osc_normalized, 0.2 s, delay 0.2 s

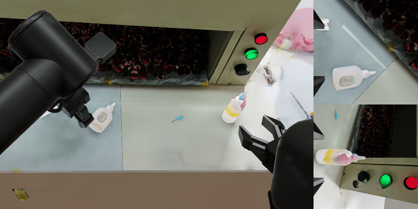R 418 -198 67, 85 37 -38, 40 -92 1, 61. L 456 215 56, 16 -11 -98, -69 -72 -3, 74. Camera 2 204 872, 49 -19 -85, -7 -98 18

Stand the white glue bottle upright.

[0.000, 0.000, 0.000, 0.000, 0.000, 0.000, -0.16, -0.009, -0.055, -0.001, 0.035, 0.027, 0.045, -0.42]
